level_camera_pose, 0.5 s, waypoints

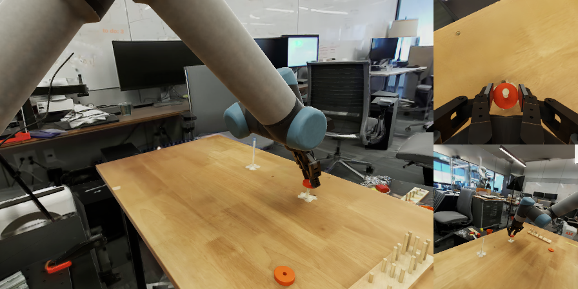R 240 321 630, 35 93 6, 12 2 -99, 34. Camera 381, -2 32 95, 100 5 0
R560580407535593506512502401034

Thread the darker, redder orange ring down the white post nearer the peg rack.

R559583408535594506512502401000
